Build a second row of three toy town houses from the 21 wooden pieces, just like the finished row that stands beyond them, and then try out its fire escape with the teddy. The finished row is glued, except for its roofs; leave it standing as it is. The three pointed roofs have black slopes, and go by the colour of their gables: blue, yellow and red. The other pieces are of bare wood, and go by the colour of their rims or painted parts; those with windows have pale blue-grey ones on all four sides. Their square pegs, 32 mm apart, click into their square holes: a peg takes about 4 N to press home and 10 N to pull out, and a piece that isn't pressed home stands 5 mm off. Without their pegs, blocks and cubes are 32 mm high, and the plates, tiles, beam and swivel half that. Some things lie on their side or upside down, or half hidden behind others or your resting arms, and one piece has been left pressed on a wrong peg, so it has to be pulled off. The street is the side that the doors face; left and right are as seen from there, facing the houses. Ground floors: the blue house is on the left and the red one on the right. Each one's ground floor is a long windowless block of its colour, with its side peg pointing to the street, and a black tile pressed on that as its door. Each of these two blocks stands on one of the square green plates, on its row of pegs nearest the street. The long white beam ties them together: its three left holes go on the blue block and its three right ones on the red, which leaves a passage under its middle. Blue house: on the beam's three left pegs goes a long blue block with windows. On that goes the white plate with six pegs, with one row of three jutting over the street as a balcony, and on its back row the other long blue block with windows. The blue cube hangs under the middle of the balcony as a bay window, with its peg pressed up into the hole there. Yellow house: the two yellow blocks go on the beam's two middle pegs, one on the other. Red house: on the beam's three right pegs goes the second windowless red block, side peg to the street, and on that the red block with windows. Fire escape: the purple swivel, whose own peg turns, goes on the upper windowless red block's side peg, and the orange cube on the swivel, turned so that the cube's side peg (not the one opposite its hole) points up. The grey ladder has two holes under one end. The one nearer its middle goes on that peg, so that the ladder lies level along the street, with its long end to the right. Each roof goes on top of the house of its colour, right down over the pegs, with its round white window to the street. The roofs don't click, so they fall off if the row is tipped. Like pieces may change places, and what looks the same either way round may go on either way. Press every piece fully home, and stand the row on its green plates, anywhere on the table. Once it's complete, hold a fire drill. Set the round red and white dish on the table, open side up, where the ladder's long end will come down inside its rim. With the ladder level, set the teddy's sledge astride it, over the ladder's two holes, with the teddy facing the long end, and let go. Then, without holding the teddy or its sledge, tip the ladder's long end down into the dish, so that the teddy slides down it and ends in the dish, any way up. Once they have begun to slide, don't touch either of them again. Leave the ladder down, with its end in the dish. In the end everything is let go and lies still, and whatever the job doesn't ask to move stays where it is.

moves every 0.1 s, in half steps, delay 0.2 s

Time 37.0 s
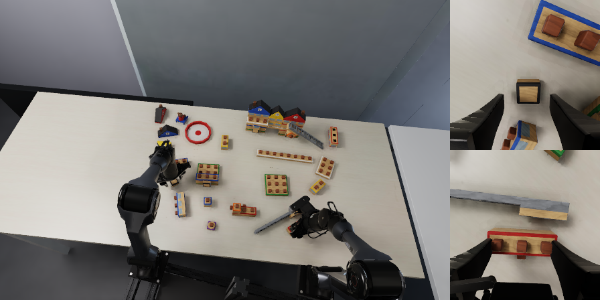C559 R579756319487597522586500551077 L451760366500600500586500551057

R507440517522524504490 L504518496
R502436533521532508490 L504514496
R488442550515536514490 L504514496
R476444569512538516490 L503512497
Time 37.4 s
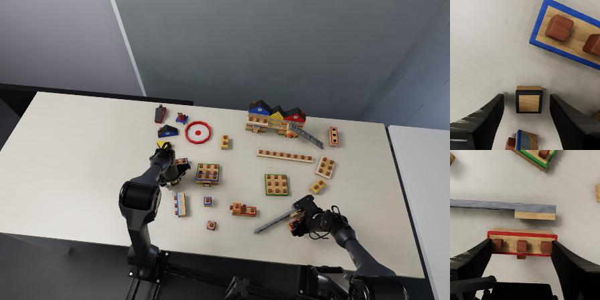C559 R580750321488594531590497544077 L451762366500600501586500551057

R477456558509530513490 L502508496
R472464559502530514490 L501504499
R466468565500532516490
R469470559501526513490
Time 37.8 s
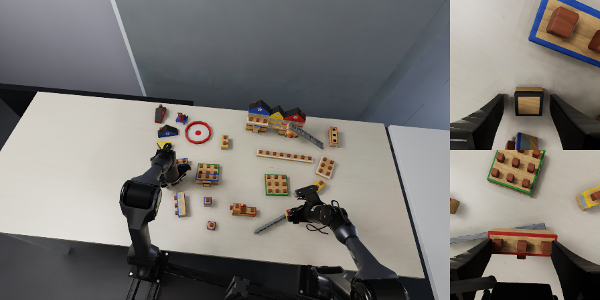C559 R577743329487592538597503525077 L452764365499600500586501551057

R468472560500528516490
R463472564500532516490
R470476556499526514490
R467476559500530516490
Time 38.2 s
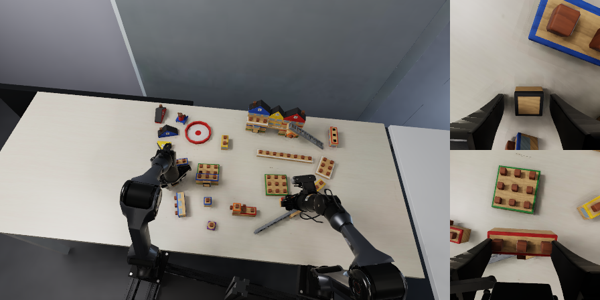C559 R571740339486591539599511509077 L452764365499600500586501551057

R463474564500532518490
R468478552499526514490
R465476557500528516490
R462476563502530517490
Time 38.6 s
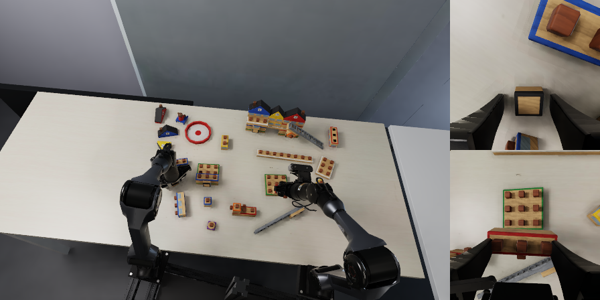C559 R565737349485590541597521488077 L452764365499600500586501551057

R470480551502526514490
R468478555500528516490
R462476563502532517490
R470478553502524514490
